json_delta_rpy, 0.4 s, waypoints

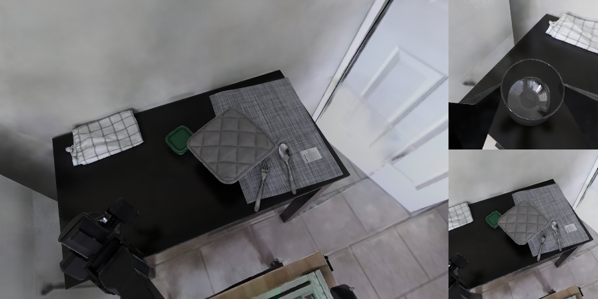R 372 270 106, 60 44 -67, 59 -81 0, 75. Camera 150 0 768, 44 -15 -89, -33 -94 0

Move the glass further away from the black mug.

{"arm": {"position": {"x": 0.7, "y": 0.5, "z": -15.6}, "rotation": {"roll": -0.2, "pitch": -0.1, "yaw": 0.0}, "grip": 0.84}}
